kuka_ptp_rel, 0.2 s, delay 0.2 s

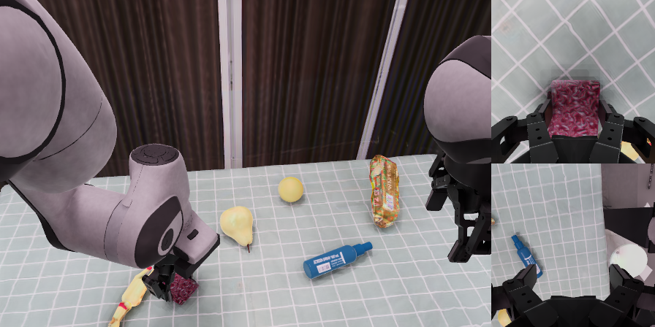R joints 0 -41 0 -155 1 113 46, 324 -248 294, -1 2 -100, -100 3 1, 85. L joints -4 12 -7 -151 7 162 62, 411 163 27, -2 1 -100, -83 56 2, 53. Camera -32 27 718, 76 0 -65, 0 -100 0

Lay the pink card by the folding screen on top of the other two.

L: PTP_REL {A1 0.42, A2 0.39, A3 0.09, A4 0.06, A5 0.18, A6 0.44, A7 0.18}
